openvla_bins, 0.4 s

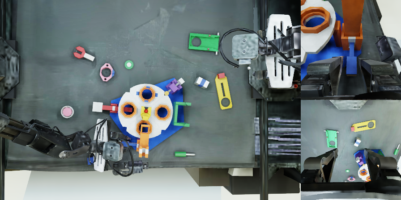R 258 -97 629, -15 3 99, -1 100 -3, 57. L -83 138 817, 72 8 69, -7 100 -4, 26. Camera 852, 6 -3 -100

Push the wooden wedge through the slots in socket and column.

128 128 128 128 128 128 233 106 127 125 128 128 127 106
